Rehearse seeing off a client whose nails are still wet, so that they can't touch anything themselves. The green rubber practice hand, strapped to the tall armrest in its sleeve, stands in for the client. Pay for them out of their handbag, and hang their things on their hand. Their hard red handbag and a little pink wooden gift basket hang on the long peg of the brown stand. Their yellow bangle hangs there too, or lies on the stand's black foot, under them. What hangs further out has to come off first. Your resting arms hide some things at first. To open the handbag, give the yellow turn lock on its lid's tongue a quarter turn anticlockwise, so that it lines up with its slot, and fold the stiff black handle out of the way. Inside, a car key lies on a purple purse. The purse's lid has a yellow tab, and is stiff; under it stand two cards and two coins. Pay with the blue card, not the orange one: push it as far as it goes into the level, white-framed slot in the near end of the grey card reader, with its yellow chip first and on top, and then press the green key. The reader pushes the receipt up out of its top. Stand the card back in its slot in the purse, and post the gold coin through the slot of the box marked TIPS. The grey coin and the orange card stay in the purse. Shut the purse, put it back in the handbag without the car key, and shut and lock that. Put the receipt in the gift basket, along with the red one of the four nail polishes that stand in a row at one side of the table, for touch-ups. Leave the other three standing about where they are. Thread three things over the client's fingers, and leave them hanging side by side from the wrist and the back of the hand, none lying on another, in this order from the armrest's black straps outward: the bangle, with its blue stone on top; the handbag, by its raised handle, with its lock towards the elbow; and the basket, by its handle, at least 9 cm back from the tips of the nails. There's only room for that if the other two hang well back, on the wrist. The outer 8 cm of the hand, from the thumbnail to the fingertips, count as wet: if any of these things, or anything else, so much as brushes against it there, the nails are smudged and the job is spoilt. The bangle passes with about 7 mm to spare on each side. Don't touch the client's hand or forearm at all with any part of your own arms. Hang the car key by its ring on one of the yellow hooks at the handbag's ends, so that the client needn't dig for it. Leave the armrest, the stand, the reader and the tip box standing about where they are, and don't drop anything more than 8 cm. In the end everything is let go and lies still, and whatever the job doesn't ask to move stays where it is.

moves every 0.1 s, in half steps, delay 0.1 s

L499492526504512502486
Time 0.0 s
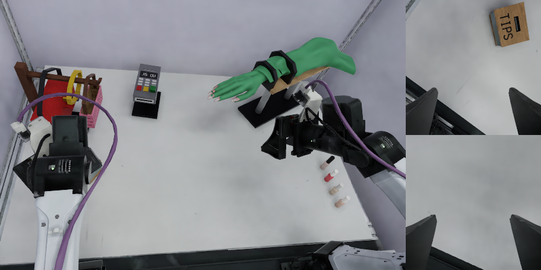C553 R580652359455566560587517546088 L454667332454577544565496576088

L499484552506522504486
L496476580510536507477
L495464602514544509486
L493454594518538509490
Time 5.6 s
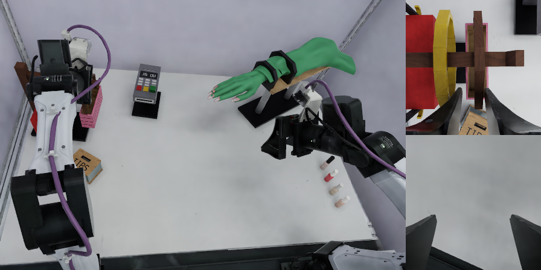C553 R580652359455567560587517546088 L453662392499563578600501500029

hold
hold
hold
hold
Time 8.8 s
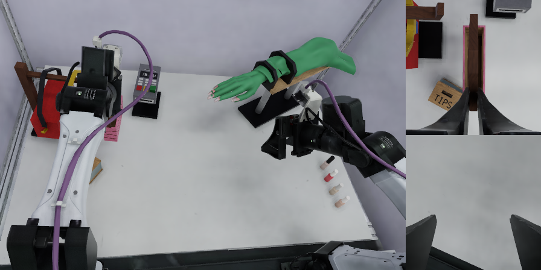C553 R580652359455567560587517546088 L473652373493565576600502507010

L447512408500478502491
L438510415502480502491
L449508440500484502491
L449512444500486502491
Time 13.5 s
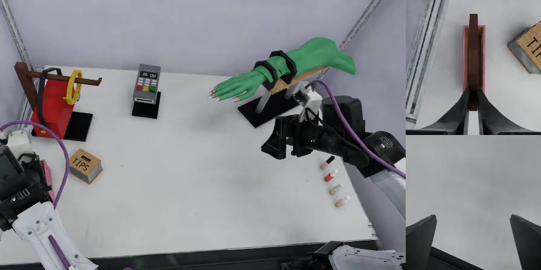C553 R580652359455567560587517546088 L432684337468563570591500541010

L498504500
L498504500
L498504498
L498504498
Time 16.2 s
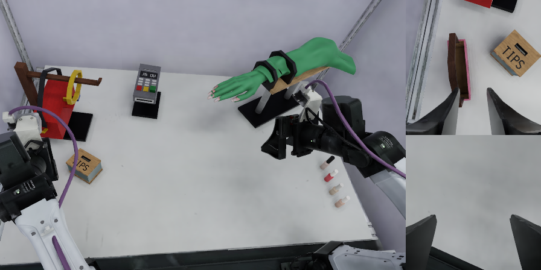C553 R580652359455567560587517546088 L439673344476559577595500530032

L511438600532524504500
L511428606536526508500
L511424606536526508500
L511424606536526508500
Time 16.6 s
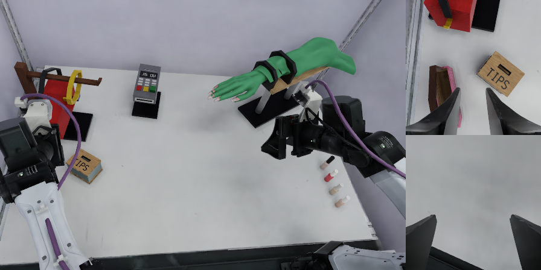C553 R580652359455567560587517546088 L442671356485553584598498519032

L511424598534524508500
L510428588532522508500
L510430576530520507500
L507436556526516507500
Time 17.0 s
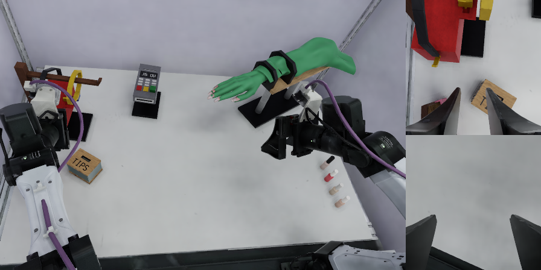C553 R580652359455567560587517546088 L443668368493545589600498509032

L504442548522512505500
L504448542520510505500
L504452542518508505500
L502454540516508503500
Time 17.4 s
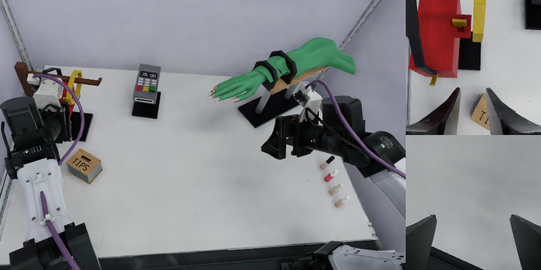C553 R580652359455567560587517546088 L444667372496541591600498505032

L502456536514506503500
L500454536514506503500
L502454534516506503500
L500456532514506503500
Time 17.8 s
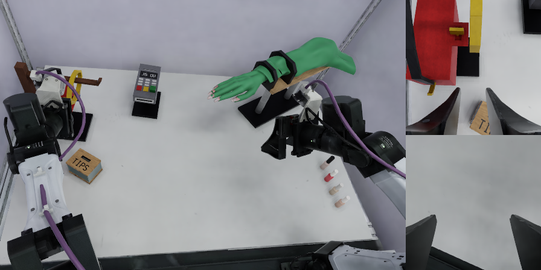C553 R580652359455567560587517546088 L444667375497540592600498504032

L499458526514504503500
L499456520512504503500
L501456516512504503500
L499456514512504503500
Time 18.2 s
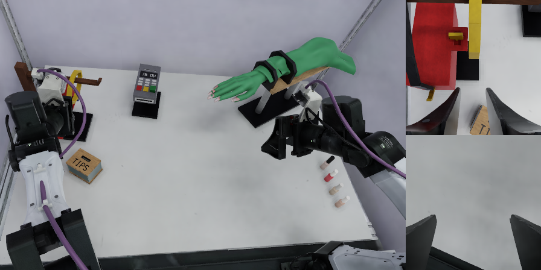C553 R580652359456567560587517546088 L444667377498539592600498503032

L499458514512504503500
L499462514510504504500
L500476508508502502500
L500490502
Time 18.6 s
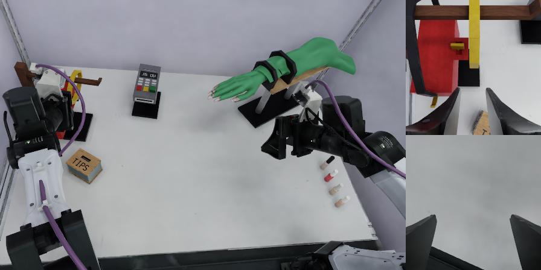C553 R580652359456567560587517546088 L444662378499535594600500502032

hold
L500504498
L500506498
L500506498
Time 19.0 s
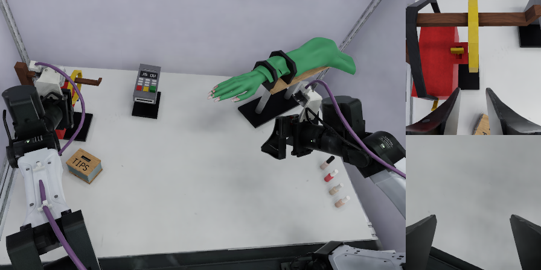C553 R580652359456567560587517546088 L444661379499533594600500501032

L500506498
L500506496
L500506496
L500506498
L500506498
L500506496
L501510512
L501512524
L502514532
L499514528
L495502526
L493490526
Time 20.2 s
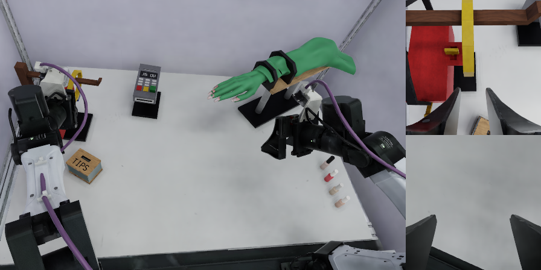C553 R580652359456567560587517546088 L446665381501536593600498500032

L493486528502496502500
L493486530
L494484532
L493486530
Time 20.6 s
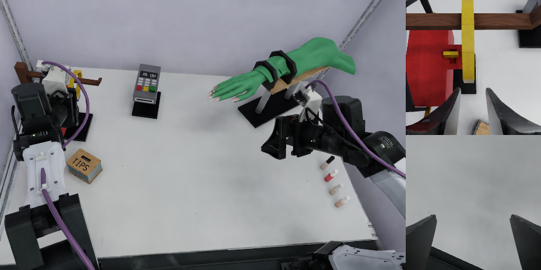C553 R580652359456567560587517546088 L446666384501536593600498500032

L493486524
L493484518
L493480514504498502500
L493480514506498504500
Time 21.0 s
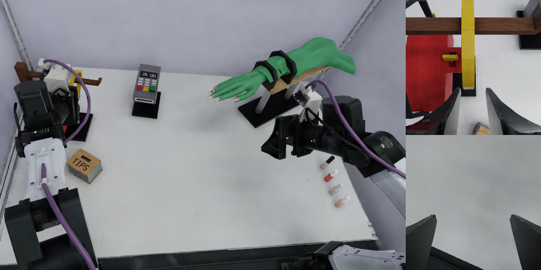C553 R580652359456567560587517546088 L446667386500537593600497500032

L493480514506498504500
L493480512504498504500
L494484510
L496488508
hold
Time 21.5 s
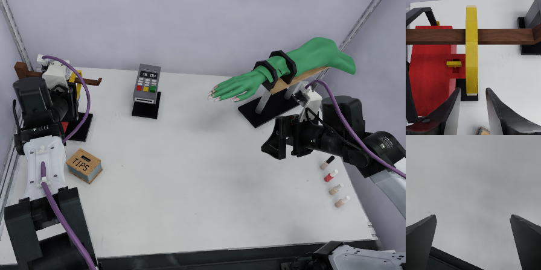C553 R580652359456567560587517546088 L445664388499534594600499501032

L500508498
L500508498
L502506498
L502504498
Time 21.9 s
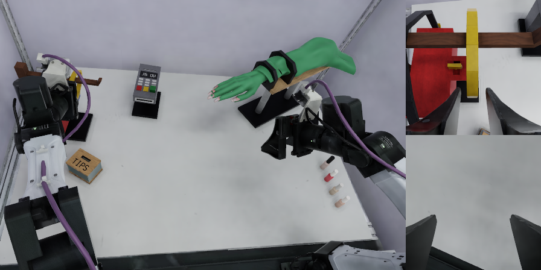C553 R580652359456567560587517546088 L445664388499534594600499501032

L502504498
L502504498
L500504498
L502504498
L502504498
L502504498500500498468
L500504498500500498468
L500502498500500500480
L500502498500500500489
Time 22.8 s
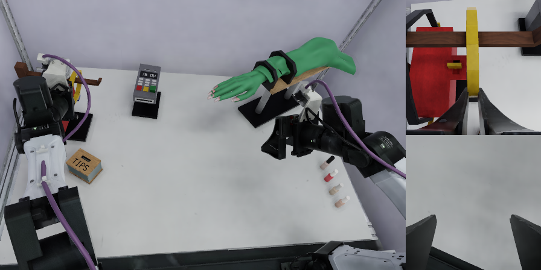C553 R580652359456567560587517546088 L445664388499534594600499501012

L498502498500500500489
L500502498500500500489
L500476498
L498450498
L520438497
L540428498
L568444497
